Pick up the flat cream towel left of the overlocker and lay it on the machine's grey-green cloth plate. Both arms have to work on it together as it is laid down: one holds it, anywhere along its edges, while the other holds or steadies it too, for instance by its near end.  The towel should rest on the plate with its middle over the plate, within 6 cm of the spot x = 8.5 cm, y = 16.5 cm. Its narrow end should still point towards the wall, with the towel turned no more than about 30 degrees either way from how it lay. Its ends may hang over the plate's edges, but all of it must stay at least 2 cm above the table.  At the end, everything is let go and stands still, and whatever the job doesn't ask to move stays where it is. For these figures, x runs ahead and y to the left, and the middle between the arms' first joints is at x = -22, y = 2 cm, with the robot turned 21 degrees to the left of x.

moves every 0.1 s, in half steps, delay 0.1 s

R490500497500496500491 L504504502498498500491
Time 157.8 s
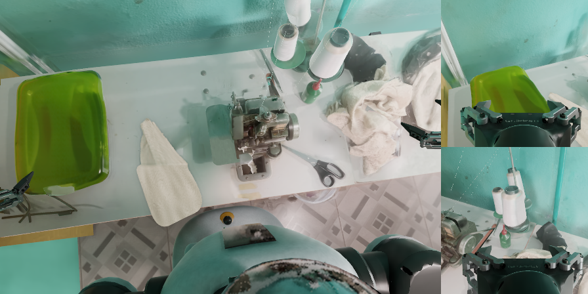C577 R615674316456559568584501554103e635635177 L387673285518560578597501477102e413638147

R478502494500492500491 L508506505498498500491
R453504488500482498483e512462505 L519512514496496498484e494464495
R431506480498472498488e517452512 L527520518494494497488e490454495
R408510472496462496483 L540532522490492499483
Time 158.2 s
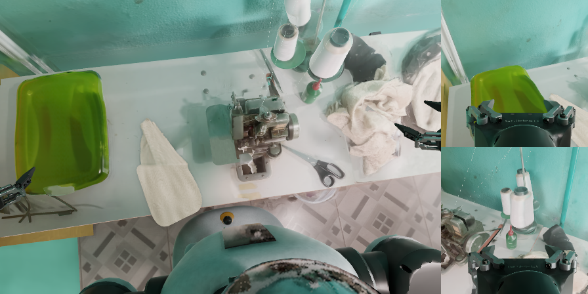C577 R608674314450559564579501561089e636632178 L388675286516562577598499481088e412635147

R392510469498458496489 L546536526490490497489
R381510466500454496483 L556534531490490497484e473458514
R377512463498450496488 L554536531490488497489e460432521
R377512463498450496483 L554540527488490497483
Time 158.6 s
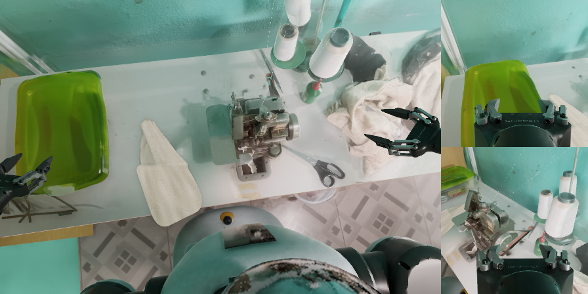C577 R587676308436561546557499582070e642627185 L396682292509566574599496491070e408630149

R377512463498450496489 L554540529488490497488
R375512461498450498483 L554538531488490497483e443466551
R375510461498450498488 L554540529488490497489e441472559
R377510461498450496483 L550540526488490497484
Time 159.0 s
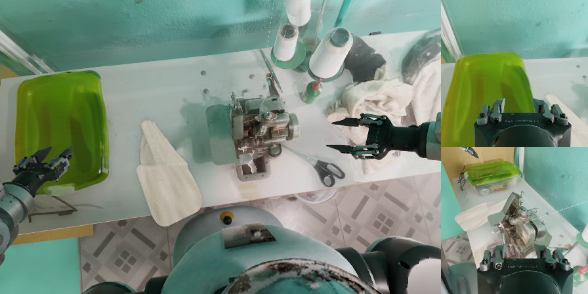C577 R562678301425563520525499597051e651625204 L405690298504572569600494501051e397622158

R379510461500450496489 L554538527488490497489
R381514462500450496488 L552536531488488497488
R383514462502450496493 L552538531488488497493
R393526463508448495500 L550542530488488497500
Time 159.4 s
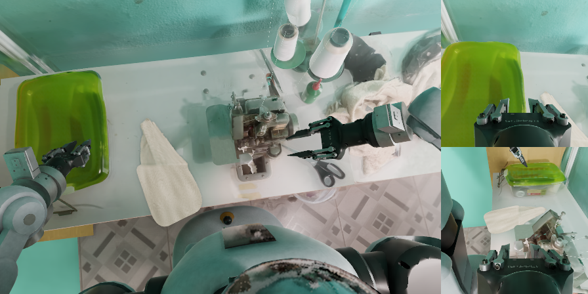C577 R538680294425566494490498600035e656622235 L415698304499578563599492511035e385622174

R403538465516446495500 L550546528488486497500
R416558469526444496500 L548550528486484497500
R426572470534442497500 L546556528484482495500
R435584468538440497500 L544560530482482494500
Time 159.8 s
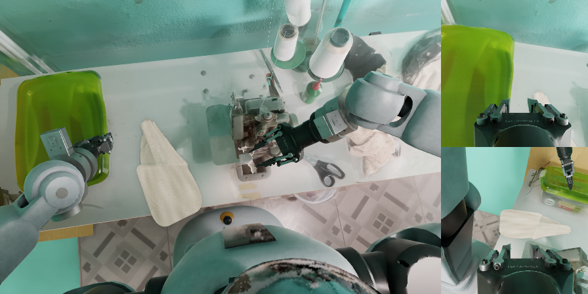C577 R519690288433571478453483587033e649619268 L426707310495583555597490524033e376621201

R440590469542438498500e419488625 L540562530482480496500
R442592469544440498500e409486619 L539562532482480498500
R446592469546438498500 L540562530482480496500e523480653
R446592469546438500500 L539562532484478497500e534478643
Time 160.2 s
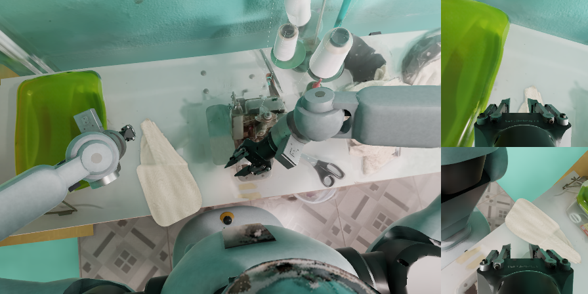C577 R507708284445580477422460548033e632618294 L436720315491590542592491539033e375620232

R445594467544440498500 L533558535484478499500
R447592467542442498500e356496590 L535560533484480499500
R446588469542442500500e345488579 L533556537484480497500
R462578479538450497500 L529548531486482497500
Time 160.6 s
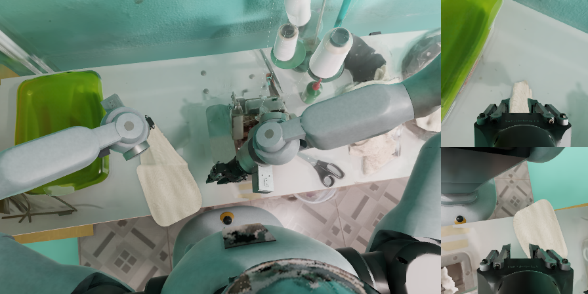C577 R495727279453587484412452495033e607620311 L445732321489595529584494553033e383619257

R468564481530460497500 L522538528490484499500e539510562
R479544488518474498500 L515526517494490499500e527504540
R487528491512484499500e439492513 L507516515498494500500
R494514497506494499500e463488507 L501510506
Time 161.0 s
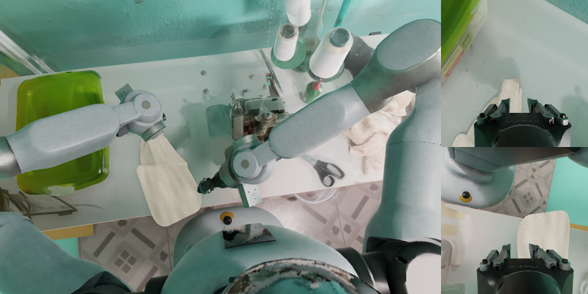C577 R489738276458590490417457465033e587621319 L450738325488597522579496561033e389621268

R500504500 L502504502
R500502504
hold
hold
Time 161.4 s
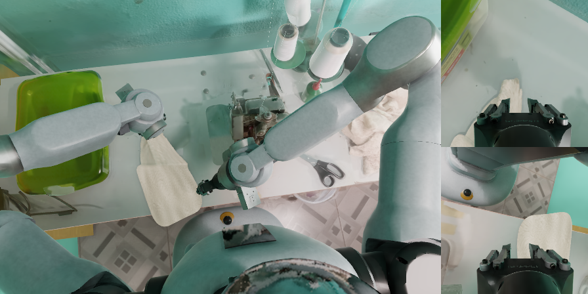C577 R488739276458590490417458462033e583620319 L450739326487597521578497562033e390622269

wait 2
R498504500 L500504502
R498506500 L500506502
R496508498 L500508502498502500500
R496508496 L500508502
R494508495 L498508502
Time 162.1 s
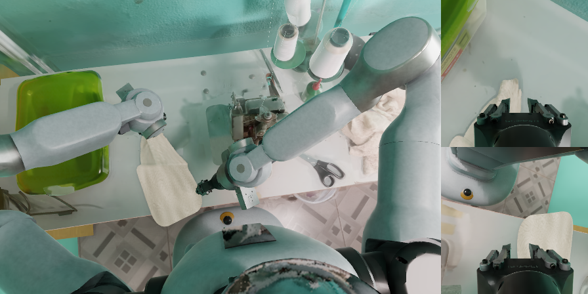C577 R488740276459591491417458462033e582620320 L450740326488597521579497562033e390622270

R496508498 L500508502
R496508498 L500508502
R496508498502502502500e484498503 L498508502500502500500
R496510496e484498503 L498510502
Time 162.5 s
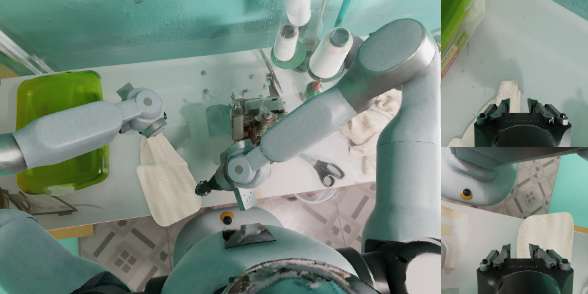C577 R487741275458590491417458463033e581622320 L450742327488597521579496561033e391623270

R498510496 L496510500
R496508496 L498510500500502502500
R496506498 L498508502
R496506498 L498508502
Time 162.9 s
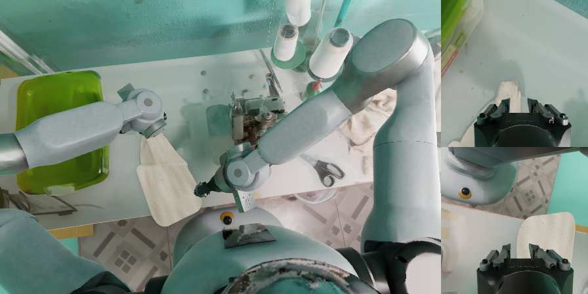C577 R486743275458590492417458463033e578622320 L450743327488597521579497561033e391623271

R496508498 L496508502
R496510498 L498510500
R500500500 L500500500
R500500500 L500500500
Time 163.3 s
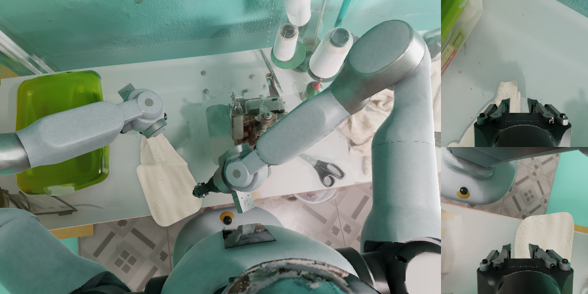C577 R485743274457590492418457463033e578623320 L450744328488597521579497561033e391624271

hold
hold
R498506500500500500492 L500504500500500500492
R494512499500500500492 L498508502500500500492
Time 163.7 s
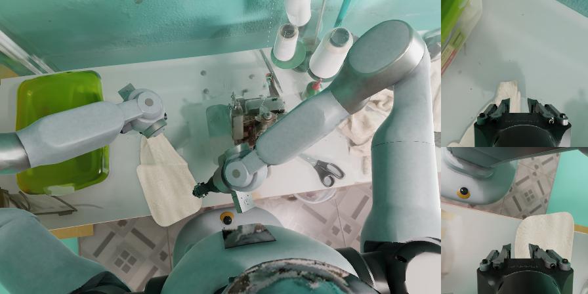C577 R485743275457590492417458463032e577623320 L450744328488597521579497561032e391624271

R496512498500500500470 L500508502500500500470
R500512498500500500475 L502508502500500500473
R504508498500500500486 L506506503500502498484
R504506498500500500492 L500506496500500500492
